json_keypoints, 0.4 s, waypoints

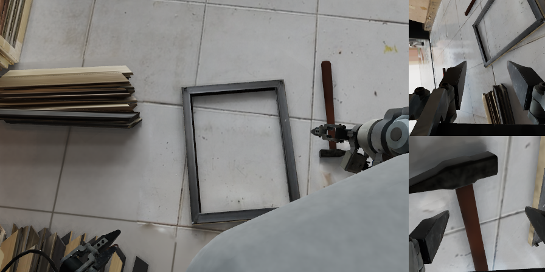R 312 -359 28, 41 18 -89, 41 83 36, 83. L 233 172 285, 35 -80 -49, -35 38 -86, 44. Camera 94 57 1204, 27 -11 -96, -39 -92 0
{"right": {"points": [262.1, -380.8, 134.9, 290.5, -401.7, 9.2, 333.2, -315.9, 46.6]}, "left": {"points": [191.5, 268.0, 344.0, 222.4, 184.5, 257.4, 244.5, 160.2, 312.3]}}

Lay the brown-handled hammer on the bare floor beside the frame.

{"right": {"points": [257.4, -386.8, 153.2, 284.8, -409.9, 26.6, 330.2, -320.4, 66.0]}, "left": {"points": [191.6, 268.1, 344.0, 222.1, 184.9, 256.6, 244.8, 159.9, 313.0]}}
